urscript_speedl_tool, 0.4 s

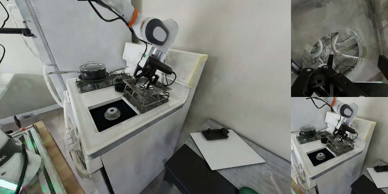R -14 265 545, -41 91 -10, -89 -42 -19, 77. Camera 353, 3 53 85, 100 -5 0

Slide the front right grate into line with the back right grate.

speedl(in_tool([-0.003, 0.017, 0.007, 0.00, 0.00, 0.00]), a=5)
rq_move(34)
